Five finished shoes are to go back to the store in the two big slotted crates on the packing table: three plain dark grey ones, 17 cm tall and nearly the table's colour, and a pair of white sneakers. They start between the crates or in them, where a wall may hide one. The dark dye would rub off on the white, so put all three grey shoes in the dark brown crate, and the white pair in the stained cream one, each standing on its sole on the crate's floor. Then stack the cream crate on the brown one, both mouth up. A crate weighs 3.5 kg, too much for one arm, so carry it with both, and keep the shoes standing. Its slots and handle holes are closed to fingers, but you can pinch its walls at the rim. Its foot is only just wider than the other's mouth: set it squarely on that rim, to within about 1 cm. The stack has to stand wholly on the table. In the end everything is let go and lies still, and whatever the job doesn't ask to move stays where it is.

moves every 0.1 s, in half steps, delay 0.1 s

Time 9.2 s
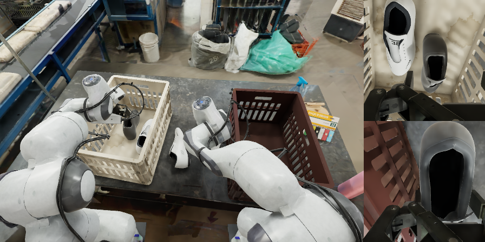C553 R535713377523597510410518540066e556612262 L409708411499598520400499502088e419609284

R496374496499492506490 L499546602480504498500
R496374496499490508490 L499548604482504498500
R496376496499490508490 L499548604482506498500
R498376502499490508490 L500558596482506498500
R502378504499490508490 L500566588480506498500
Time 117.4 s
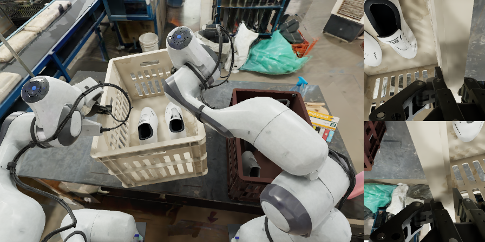C553 R504643416510584553401504513022e565610284 L418652375507586551400503508019e415627225

R499496510 L501518510
R499494512 L503526516
R499490514 L504524518
R499488516 L502518520
R499486516 L500512520
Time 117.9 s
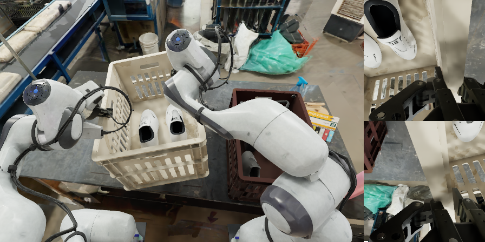C553 R504644415511584552401505513022e565610283 L418654373507586550400503508019e415628224

R499486516 L500506522
R499486516 L500504522
R499486516 L500504522
R499494510 L499512516
R498500502 L499520510
R498516500 L499532506
R500530498 L498540504506502503490
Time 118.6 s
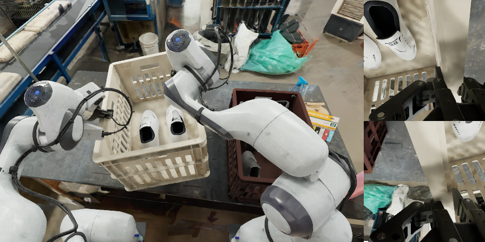C553 R504645415511585552401505512022e565610283 L418656373507586550400503508019e415629223

R498546500503500508490 L497550508506502503490
R498558504503502510490 L495556512506502505490
R501568510505502510490 L496562518507502507490
R503574514503502512490 L498566524507502507490
R504578522503502512490 L499568532507502507490
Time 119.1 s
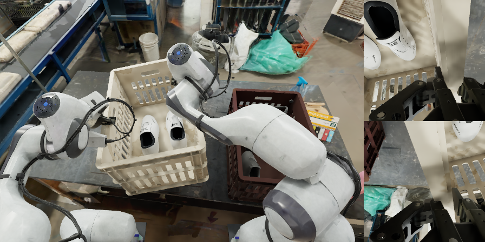C553 R504656414510585552401504512022e566609281 L418665371505587549400501507018e416631221

R504578528503502512490 L501568538507502507490
R505574534503502512490 L500566544507502507490
R503574540503502510490 L500564550507504507490
R502570550503502510490 L497564558505504508490
R501570558503502510490 L496564569505504508490
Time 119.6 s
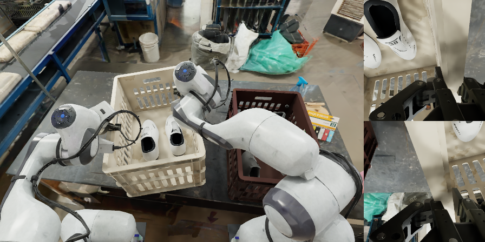C553 R504672416506585553401499512022e566609282 L418677373502586550400498507018e417631221

R500570568503502510490 L496564575505504508490
R498570572505502508490 L495562579505504508490
R498570574505502508490 L495562579503504510490
R496568575503502508490 L495562577503504510490
R496566573503502510490 L496560575503502510490
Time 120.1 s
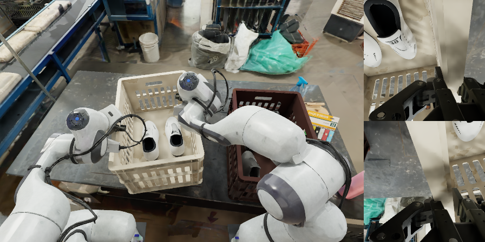C553 R505686423503584553401496512022e565611289 L418688381499586551400495507018e418624230

R498562570503502510490 L496558571503502508490
R496554567503502508490 L496556567503502506490
R495548561503502506490 L495556561505504506490
R495540557 L495552555505504506490
R493532553 L492550551504504504490
